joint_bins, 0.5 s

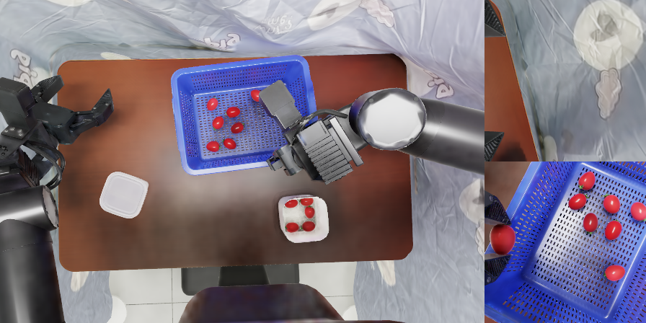R joints -36 -43 79 -112 -110 48 -65, 196 -93 142, 0 5 -100, 51 -86 -5, 35. L joints 25 8 20 -104 -4 16 -35, 369 342 162, 77 -21 -60, -28 -96 -2, 103. Camera 169 23 788, 2 -3 -100, -2 -100 3

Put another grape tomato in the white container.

123 112 150 96 174 169 157 73 128 128 128 128 128 128 128 255
